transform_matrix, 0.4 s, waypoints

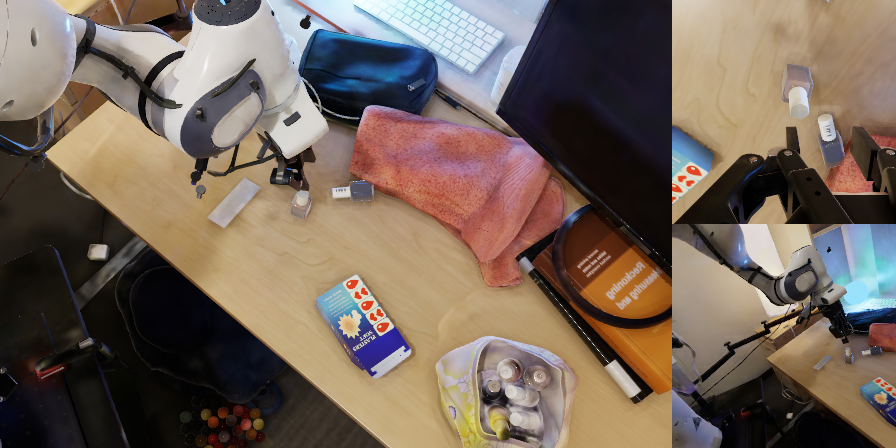R 598 145 116, 16 -8 -98, 62 78 4, 44. Camera 423 -293 923, 20 38 -90, 89 -46 0
matrix: -0.769 0.619 0.157 0.598 0.615 0.784 -0.078 0.145 -0.172 0.037 -0.984 0.116; gripper: 0.044

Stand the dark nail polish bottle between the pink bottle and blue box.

matrix: -0.816 0.395 0.423 0.644 0.353 0.919 -0.177 0.137 -0.459 0.005 -0.889 0.095
